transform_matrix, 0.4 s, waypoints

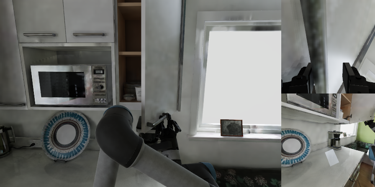R 307 -297 538, 67 6 74, -48 -72 50, 32. Camera -419 -169 803, 98 -1 -19, -1 -100 0
matrix: -0.564 -0.477 0.674 0.307 0.687 -0.724 0.062 -0.297 0.458 0.497 0.736 0.538; gripper: 0.032

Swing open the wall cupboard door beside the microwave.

matrix: -0.656 -0.369 0.659 0.293 0.599 -0.786 0.156 -0.331 0.460 0.497 0.736 0.539
